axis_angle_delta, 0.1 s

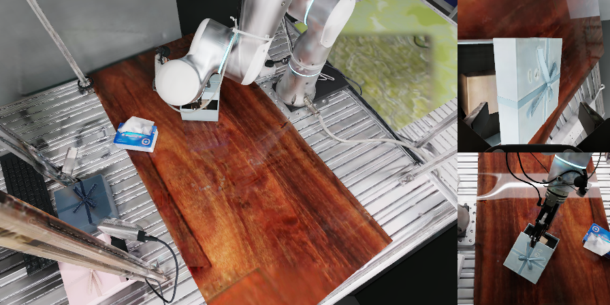R 377 -129 122, -32 -56 -76, -38 -66 65, 96. Camera 610 508 893, -23 -39 -89, -88 47 3

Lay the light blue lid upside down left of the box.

position: -0.2 -0.4 -0.8; rotation: 0.80 -0.59 0.08 0.6; gripper: 9.6
